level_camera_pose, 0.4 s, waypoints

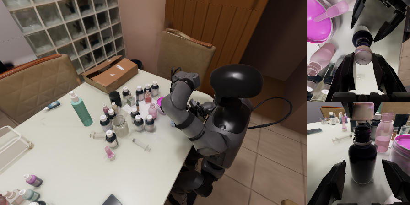R 130 603 477, -95 14 -26, -27 1 96, 59. L 108 528 469, 1 100 0, 71 -1 -70, 26. Camera 654, 0 72 70, 100 0 0
R533651369405514474473501596059 L527632367501600500571499430026

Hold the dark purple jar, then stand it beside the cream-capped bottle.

R529651368405515474474500596060 L528633367501600499571498430000
